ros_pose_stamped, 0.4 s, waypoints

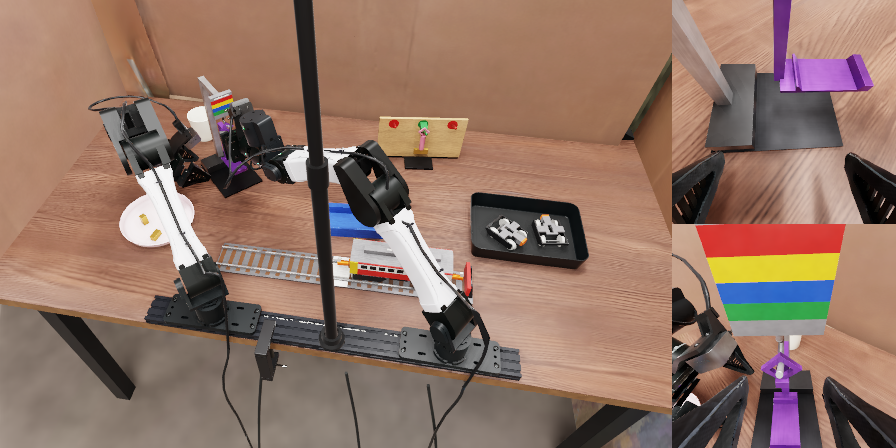R 407 311 190, 68 70 -23, 71 -70 -3, 54. L 396 420 66, 46 -61 -64, -76 -65 6, 89. Camera -472 -96 919, 65 11 -75, 17 -99 0
right_pose: {position: {x: 0.4075, y: 0.3112, z: 0.1902}, orientation: {x: -0.728, y: -0.293, z: -0.566, w: 0.251}}
right_gripper: {position: 0.0540}
left_pose: {position: {x: 0.3960, y: 0.4199, z: 0.0665}, orientation: {x: 0.828, y: -0.369, z: 0.370, w: 0.204}}
left_gripper: {position: 0.0891}

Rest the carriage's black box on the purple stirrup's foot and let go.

right_pose: {position: {x: 0.3826, y: 0.2713, z: 0.2227}, orientation: {x: -0.729, y: -0.294, z: -0.565, w: 0.250}}
right_gripper: {position: 0.0542}
left_pose: {position: {x: 0.3572, y: 0.3690, z: 0.0946}, orientation: {x: 0.802, y: -0.424, z: 0.371, w: 0.197}}
left_gripper: {position: 0.0894}
